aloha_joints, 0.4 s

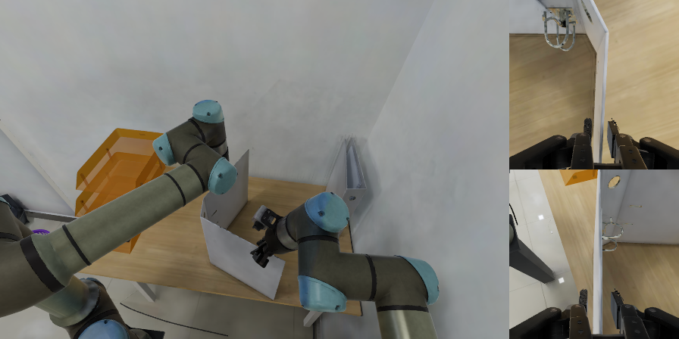R joints 92 -130 122 -93 -67 -242, 251 -60 333, 16 39 -91, 92 -39 0, 28. L joints 51 -90 93 -99 -89 -14, 488 90 320, 7 -4 -100, 41 91 -1, 20. Camera -62 -56 986, 69 4 -73, 10 -99 4
[0.893, -1.566, 1.630, -1.730, -1.560, -0.240, 0.23, 1.606, -2.271, 2.135, -1.631, -1.177, -4.231, 0.32]

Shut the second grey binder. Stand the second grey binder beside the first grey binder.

[0.884, -1.616, 1.711, -1.841, -1.542, -0.237, 0.22, 1.613, -2.268, 2.148, -1.649, -1.178, -4.223, 0.25]
